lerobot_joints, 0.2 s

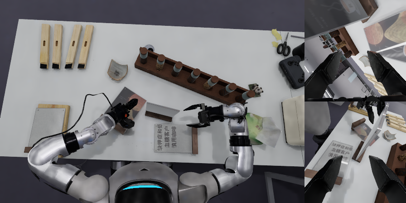R joints -22 -72 17 13 41 -14 92, 233 -177 155, -5 82 -57, 97 18 17, 55. L joints -65 73 -81 -37 23 16 -27, 298 47 127, 57 -52 -64, -23 64 -73, 55. Camera 155 2 849, 20 -5 -98, -2 -100 5
{"right_j1.pos": -22.3, "right_j2.pos": -72.5, "right_j3.pos": 17.1, "right_j4.pos": 12.9, "right_j5.pos": 40.9, "right_j6.pos": -14.4, "right_j7.pos": 91.8, "right_grip.pos": 65, "left_j1.pos": -64.9, "left_j2.pos": 73.4, "left_j3.pos": -81.2, "left_j4.pos": -37.0, "left_j5.pos": 23.0, "left_j6.pos": 15.8, "left_j7.pos": -26.6, "left_grip.pos": 65}

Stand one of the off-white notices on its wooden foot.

{"right_j1.pos": -30.8, "right_j2.pos": -76.0, "right_j3.pos": 32.6, "right_j4.pos": 16.9, "right_j5.pos": 40.1, "right_j6.pos": -26.6, "right_j7.pos": 91.9, "right_grip.pos": 66, "left_j1.pos": -64.9, "left_j2.pos": 73.4, "left_j3.pos": -81.2, "left_j4.pos": -37.0, "left_j5.pos": 23.0, "left_j6.pos": 15.8, "left_j7.pos": -26.6, "left_grip.pos": 66}
